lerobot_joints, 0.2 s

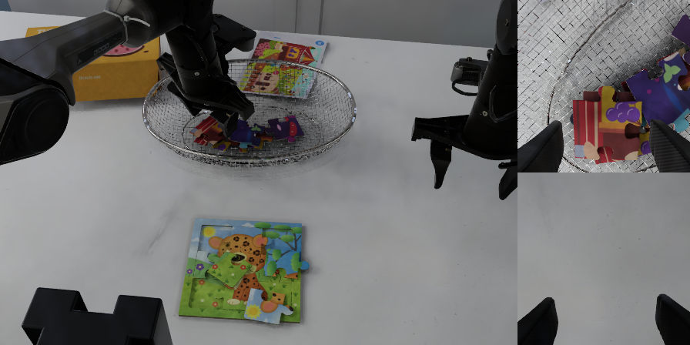R joints 7 110 -81 2 67 9, 370 -259 102, 1 0 -100, -8 -100 0, 70. L joints -25 142 -127 -2 68 7, 499 85 46, 18 -8 -98, -53 -85 -2, 62. Camera -116 -72 616, 67 10 -74, 14 -99 0
{"right_j1.pos": 7.2, "right_j2.pos": 109.5, "right_j3.pos": -81.4, "right_j4.pos": 1.6, "right_j5.pos": 67.1, "right_j6.pos": 9.5, "right_grip.pos": 70, "left_j1.pos": -25.4, "left_j2.pos": 141.8, "left_j3.pos": -126.6, "left_j4.pos": -1.5, "left_j5.pos": 67.7, "left_j6.pos": 6.8, "left_grip.pos": 62}

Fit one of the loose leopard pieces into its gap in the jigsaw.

{"right_j1.pos": 7.4, "right_j2.pos": 109.5, "right_j3.pos": -81.7, "right_j4.pos": 1.7, "right_j5.pos": 67.6, "right_j6.pos": 9.7, "right_grip.pos": 70, "left_j1.pos": -25.5, "left_j2.pos": 140.9, "left_j3.pos": -126.2, "left_j4.pos": -1.2, "left_j5.pos": 67.7, "left_j6.pos": 6.4, "left_grip.pos": 62}
